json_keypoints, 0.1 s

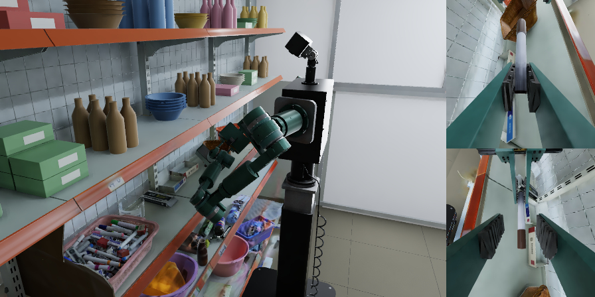R 394 -92 161, 48 66 -58, 77 -1 63, 42. L 424 -15 129, 45 -72 -53, -77 -1 -64, 14. Camera -225 1396 779, 35 -87 -34, -93 -37 0
{"right": {"points": [336.5, -171.4, 230.3, 370.3, -91.9, 141.6, 418.0, -92.5, 180.5]}, "left": {"points": [369.7, 71.7, 192.5, 410.7, -15.1, 118.5, 436.4, -14.7, 139.9]}}

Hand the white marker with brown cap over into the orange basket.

{"right": {"points": [336.3, -169.6, 231.9, 369.9, -89.9, 143.0, 418.0, -90.5, 182.6]}, "left": {"points": [369.7, 71.8, 192.4, 415.9, -14.9, 122.7, 431.3, -14.7, 135.5]}}
